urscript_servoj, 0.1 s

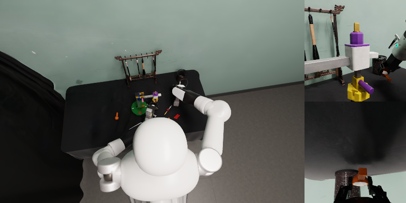R joints 87 25 -123 -57 -40 -8 33, 666 -244 56, 62 -10 -78, 22 97 5, 31. L joints -28 20 72 -78 -34 -15 33, 518 -32 94, 91 -41 -5, -42 -91 -3, 14. Camera -40 21 1267, 43 -2 -90, -10 -99 -2
servoj([1.5188, 0.4428, -2.1505, -0.9902, -0.7030, -0.1456, 0.5825]) # right
rq_move(142) # right
servoj([-0.4955, 0.3478, 1.2546, -1.3607, -0.5922, -0.2656, 0.5733]) # left
rq_move(202) # left

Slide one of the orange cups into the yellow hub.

servoj([1.5562, 0.5563, -2.0870, -1.0991, -0.6402, -0.1826, 0.4596]) # right
rq_move(255) # right
rq_move(255) # left
